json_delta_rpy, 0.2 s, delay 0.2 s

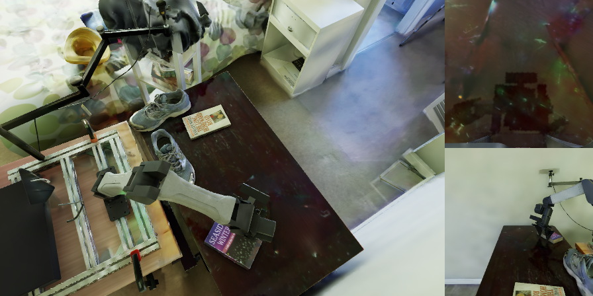R 354 -304 22, 29 23 -93, 58 -81 -2, 73. Camera 234 -416 932, 20 40 -90, 90 -44 0

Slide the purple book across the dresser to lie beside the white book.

{"arm": {"position": {"x": -9.0, "y": -10.8, "z": 26.1}, "rotation": {"roll": -0.1, "pitch": 0.1, "yaw": -0.6}, "grip": 1.00}}
